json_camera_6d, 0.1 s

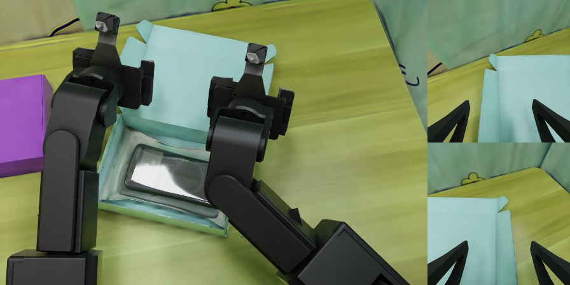R 65 -85 763, 20 -49 84, 97 20 -12, 76. L -140 -130 780, 19 -49 85, 97 21 -9, 75. Camera 775, 0 -41 -91
{"right": {"position": [0.065, -0.085, 0.763], "rotation": [0.113, -0.845, -0.523, 0.972, 0.202, -0.117], "gripper": 0.076}, "left": {"position": [-0.140, -0.130, 0.780], "rotation": [0.130, -0.844, -0.521, 0.973, 0.209, -0.095], "gripper": 0.075}}

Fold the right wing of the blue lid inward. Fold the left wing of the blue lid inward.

{"right": {"position": [0.065, -0.087, 0.762], "rotation": [0.113, -0.847, -0.520, 0.974, 0.198, -0.110], "gripper": 0.076}, "left": {"position": [-0.142, -0.129, 0.780], "rotation": [0.139, -0.845, -0.517, 0.973, 0.213, -0.085], "gripper": 0.075}}
